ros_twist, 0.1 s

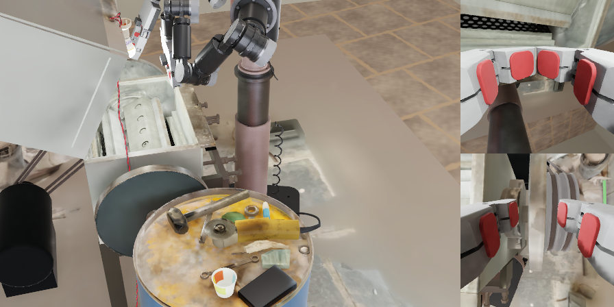R 567 -220 142, 42 16 -89, 34 -94 0, 66. L 327 57 164, 5 -34 -94, 36 -87 34, 0. Base. Head 24 60. Camera -96 2079 1378, 7 -79 -61, -100 -9 0

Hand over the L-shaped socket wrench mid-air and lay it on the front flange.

right_twist: {linear: {x: 0.028, y: 0.015, z: -0.033}, angular: {x: 0.00, y: 0.00, z: 0.00}}
right_gripper: {position: 0.066}
left_twist: {linear: {x: 0.000, y: 0.000, z: 0.000}, angular: {x: 0.00, y: 0.00, z: 0.00}}
left_gripper: {position: 0.000}
cmd_vel: {linear: {x: 0.000, y: 0.000}, angular: {z: 0.00}}
head: {pan: 0.00, tilt: 0.00}
